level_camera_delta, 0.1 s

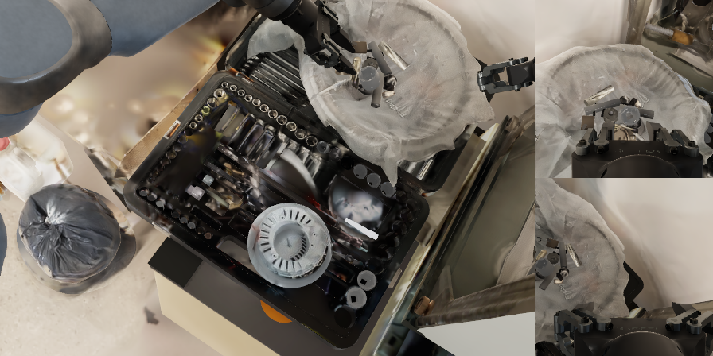R 456 639 417, 24 84 49, 92 -36 17, 103. L 257 780 497, 75 66 -9, -3 -11 -99, 44. Camera 870, 14 93 34, 99 -15 0

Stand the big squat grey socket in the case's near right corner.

R500500500500500500500 L505506500500500500500
